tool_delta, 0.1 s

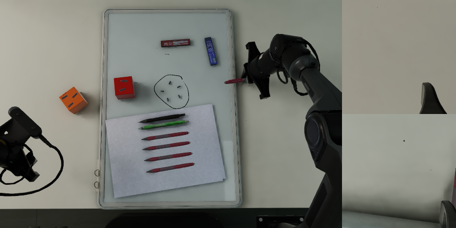R 230 846 272, -19 98 -5, 20 -1 -98, 9. L -343 741 44, 1 100 -1, 75 -1 -66, 40. Camera 865, 1 98 20, 100 -1 0

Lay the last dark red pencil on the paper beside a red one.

R496501479500499500491 L500500500500500500499
